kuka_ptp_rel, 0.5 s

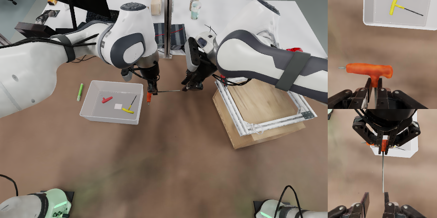R joints 22 10 14 -104 26 125 -71, 494 -77 333, -5 45 -89, 100 7 -1, 30. L joints -40 27 -1 -83 -10 107 -130, 496 52 277, -12 -12 -99, 99 3 -12, 13. Camera 128 -5 864, 43 2 -90, 4 -100 0

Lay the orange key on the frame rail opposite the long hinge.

R: PTP_REL {A1 -0.04, A2 0.22, A3 0.05, A4 0.32, A5 -0.27, A6 -0.34, A7 0.41}
R: GRIP(30.5)
L: PTP_REL {A1 -0.36, A2 -0.13, A3 0.18, A4 -0.18, A5 0.27, A6 0.18, A7 -0.21}
L: GRIP(0.3)
